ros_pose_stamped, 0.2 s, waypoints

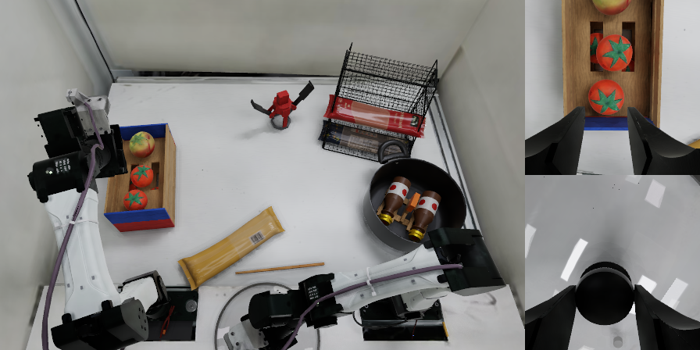R -73 32 57, -28 49 -82, 87 50 1, 47. L 260 371 274, 70 8 -71, 11 -99 0, 36. Camera -155 46 951, 49 -1 -87, 0 -100 1
right_pose: {position: {x: -0.0729, y: 0.0316, z: 0.0573}, orientation: {x: -0.477, y: -0.827, z: -0.151, w: 0.255}}
right_gripper: {position: 0.0469}
left_pose: {position: {x: 0.2597, y: 0.3711, z: 0.2739}, orientation: {x: -0.923, y: -0.050, z: -0.381, w: 0.021}}
left_gripper: {position: 0.0362}

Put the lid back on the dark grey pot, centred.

right_pose: {position: {x: -0.0734, y: 0.0314, z: 0.0624}, orientation: {x: -0.474, y: -0.829, z: -0.151, w: 0.256}}
right_gripper: {position: 0.0018}
left_pose: {position: {x: 0.2598, y: 0.3711, z: 0.2739}, orientation: {x: -0.923, y: -0.050, z: -0.381, w: 0.021}}
left_gripper: {position: 0.0356}
